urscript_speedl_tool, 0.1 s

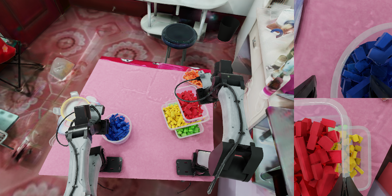R 237 664 411, -13 93 34, 97 5 23, 2. L -235 777 336, 12 85 51, 99 -9 -8, 59. Camera 860, -2 85 53, 100 2 0

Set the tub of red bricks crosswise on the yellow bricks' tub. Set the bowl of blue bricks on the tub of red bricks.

speedl(in_tool([-0.001, -0.004, -0.001, 0.02, 0.02, -0.01]), a=5) # right
rq_move(255) # right
speedl(in_tool([0.002, -0.002, -0.003, 0.00, 0.00, 0.00]), a=5) # left
rq_move(99) # left
